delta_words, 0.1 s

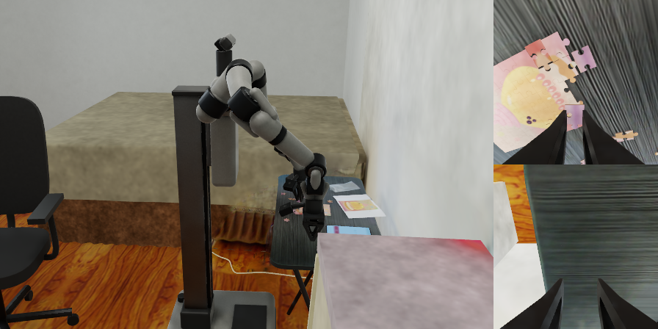R 213 741 1358, 1 100 0, 11 0 99, 28. L 213 782 1740, 1 100 1, -85 1 53, 13. Base. Camera 822, 0 34 94, 100 0 0

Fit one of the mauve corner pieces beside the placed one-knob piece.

R right 0 close 1 L left 14 down 3 near 15 ccw 4 tipleft 1 close 13 B500500500
